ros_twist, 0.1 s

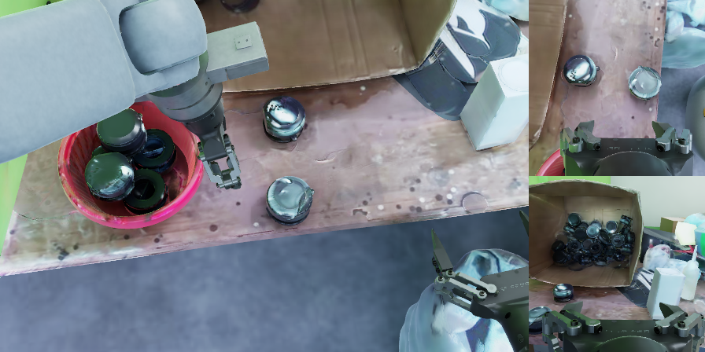R 421 -219 151, 95 12 -28, 13 -99 0, 103. L 553 54 102, 5 -19 -98, -99 -14 -2, 82. Camera 117 51 967, 42 -4 -90, -9 -100 0

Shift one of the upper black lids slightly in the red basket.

right_twist: {linear: {x: 0.000, y: 0.000, z: 0.000}, angular: {x: 0.00, y: 0.00, z: 0.00}}
right_gripper: {position: 0.103}
left_twist: {linear: {x: 0.034, y: 0.081, z: 0.023}, angular: {x: -0.06, y: -0.08, z: 0.95}}
left_gripper: {position: 0.082}
